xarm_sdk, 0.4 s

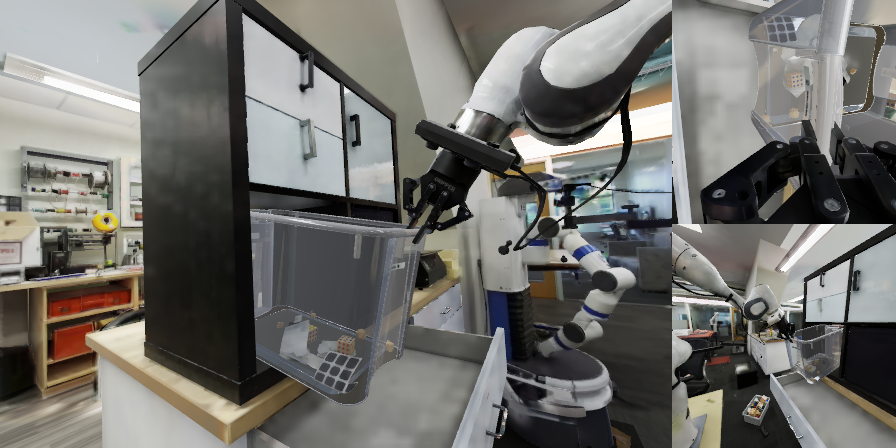R 545 26 279, 59 2 -81, 80 4 59, 17. Camera 376 518 284, 57 -82 4, -82 -57 -6
arm.set_servo_cartesian([544.7, 26.4, 279.4, 143.7, 0.3, 92.3])
arm.set_gripper_position(162)

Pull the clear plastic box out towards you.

arm.set_servo_cartesian([517.0, 22.9, 256.4, 142.8, -0.3, 91.3])
arm.set_gripper_position(0)
